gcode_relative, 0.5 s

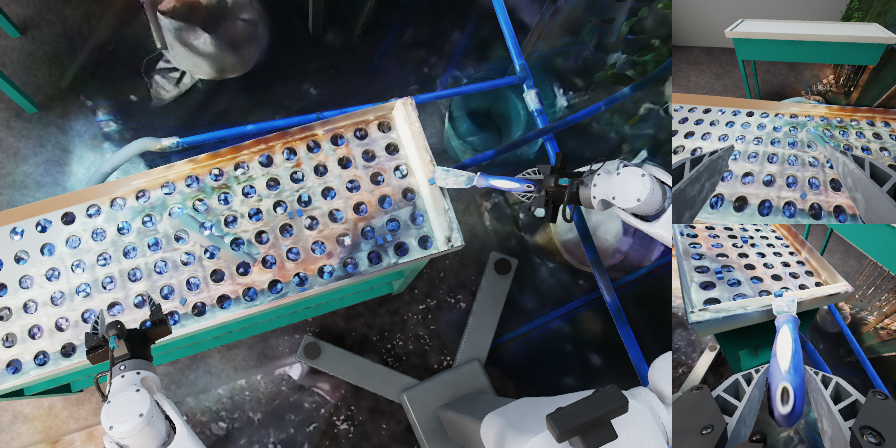R 452 -208 102, 51 53 -68, 81 -56 17, 30. L 501 589 265, 82 -1 -57, -1 -100 0, 83. Camera 251 293 1465, 20 -8 -98, -39 -92 0

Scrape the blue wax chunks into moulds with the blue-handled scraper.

T1 G91 G1 X0.5 Y16.7 Z4.4 A-0.1 B0.1 C0.1 S0.0
